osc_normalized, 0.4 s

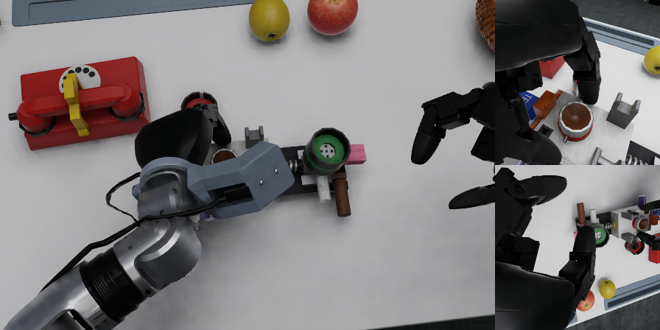R 227 -170 218, -38 59 -72, 90 43 -12, 44, tips 3 56 129, 1 109 124, -41 42 60. L 308 35 79, -1 -41 -91, -100 7 -2, 54, tips 2 -52 121, -2 -120 127, -40 -49 61. Camera 54 30 776, 34 -3 -94, -8 -100 0

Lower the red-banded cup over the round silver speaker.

[0.000, 0.000, 0.000, 0.000, 0.000, 0.000, -0.04, 0.000, 0.000, 0.000, 0.000, 0.000, 0.000, 0.000, 0.000, 0.000, 0.009, 0.032, 0.120, 0.057, -0.010, -0.040, -0.44, -0.007, 0.024, 0.000, -0.006, -0.023, 0.001, 0.000, 0.000, 0.000]
